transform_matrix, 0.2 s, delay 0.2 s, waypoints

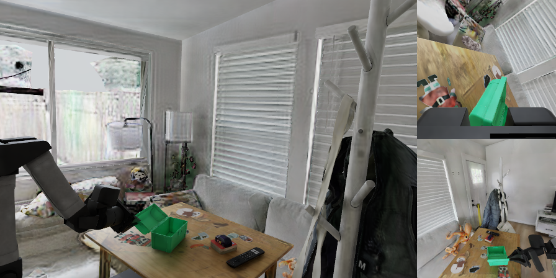R 400 119 93, 74 61 -27, 54 -30 79, 10. Camera -14 -719 502, 65 75 -12, 76 -65 5
matrix: -0.400 0.537 0.743 0.400 0.731 -0.302 0.612 0.119 0.553 0.788 -0.271 0.093; gripper: 0.010

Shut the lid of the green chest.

matrix: -0.023 0.779 0.626 0.409 0.134 -0.618 0.774 0.098 0.991 0.102 -0.090 0.123; gripper: 0.006
